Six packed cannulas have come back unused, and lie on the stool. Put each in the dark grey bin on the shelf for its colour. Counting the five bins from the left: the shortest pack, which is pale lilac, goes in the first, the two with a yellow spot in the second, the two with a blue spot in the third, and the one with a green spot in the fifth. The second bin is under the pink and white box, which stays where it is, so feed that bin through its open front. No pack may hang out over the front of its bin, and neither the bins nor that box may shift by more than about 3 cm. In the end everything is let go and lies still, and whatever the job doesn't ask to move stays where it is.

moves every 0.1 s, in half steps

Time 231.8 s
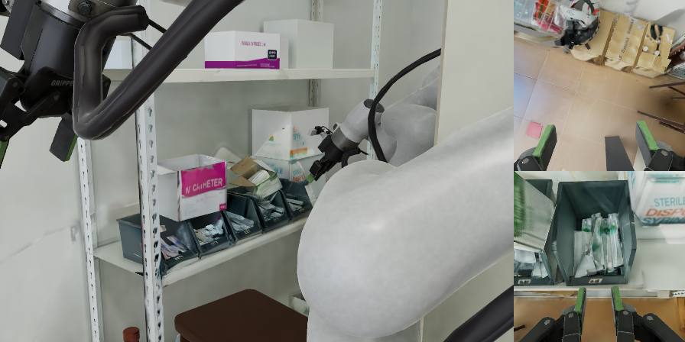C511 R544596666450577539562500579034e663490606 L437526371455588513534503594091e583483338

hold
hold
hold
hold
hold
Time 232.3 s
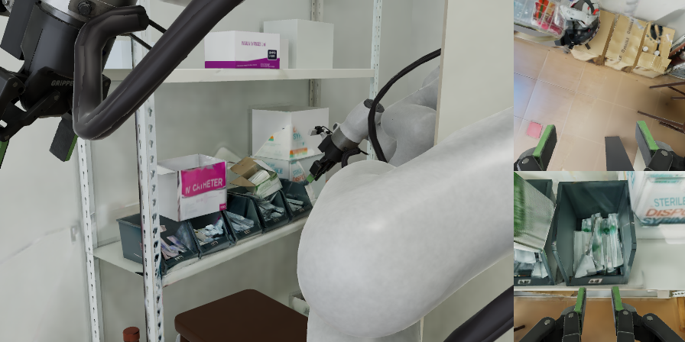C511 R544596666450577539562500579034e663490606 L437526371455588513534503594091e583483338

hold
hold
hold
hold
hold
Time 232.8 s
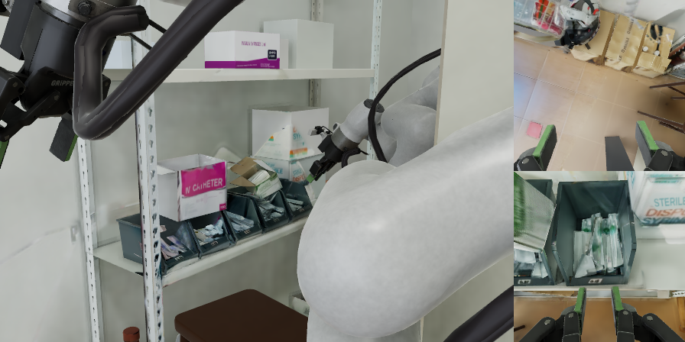C511 R544596666450577539562500579034e663490606 L437526371455588513534503594091e583483338

done
